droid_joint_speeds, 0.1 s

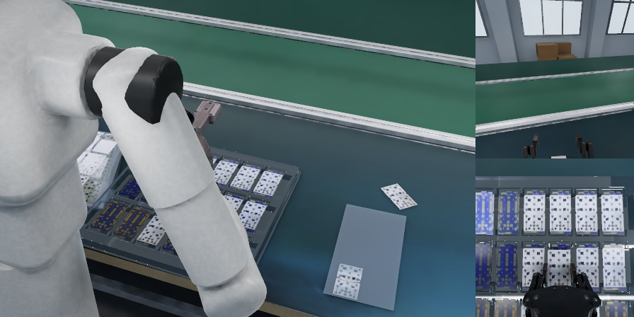R joints -7 26 -31 -119 79 49 -72, 332 -150 38, 44 1 -90, 0 -100 -1, 43. L joints 0 15 4 -101 -15 27 -1, 565 237 174, 95 -13 -30, -13 -99 1, 71. Camera -499 -550 830, 74 28 -60, 36 -93 0

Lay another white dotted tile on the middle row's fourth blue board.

[0.00, 0.00, 0.00, 0.00, 0.00, 0.00, 0.00, 0.44, 0.00, 0.00, 0.00, 0.00, 0.00, 0.00, 0.00, 0.00]
